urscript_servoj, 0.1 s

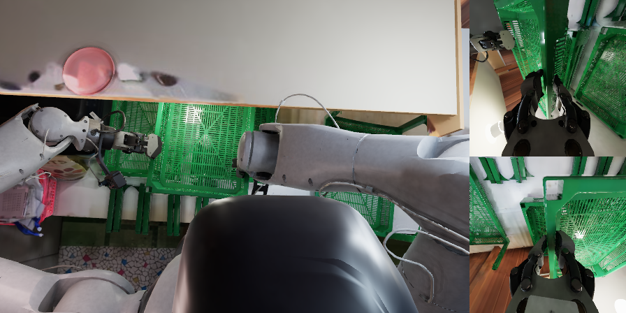R joints -126 91 132 -114 -63 -35 -10, 289 -1 270, 0 11 -99, 5 99 11, 15. L joints 139 21 -113 -98 119 23 54, 331 246 275, -4 -81 -58, 3 58 -81, 18. Camera 181 28 1072, 17 1 -99, 5 -100 0
servoj([-2.1931, 1.5812, 2.3120, -1.9836, -1.0970, -0.6075, -0.1670]) # right
rq_move(223) # right
servoj([2.4235, 0.3666, -1.9643, -1.7164, 2.0707, 0.4079, 0.9374]) # left
rq_move(217) # left

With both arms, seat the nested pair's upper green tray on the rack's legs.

servoj([-2.1712, 1.5450, 2.2908, -2.0322, -1.1068, -0.5911, -0.1523]) # right
rq_move(255) # right
servoj([2.4237, 0.3854, -1.9716, -1.7523, 2.0729, 0.3852, 0.9024]) # left
rq_move(255) # left
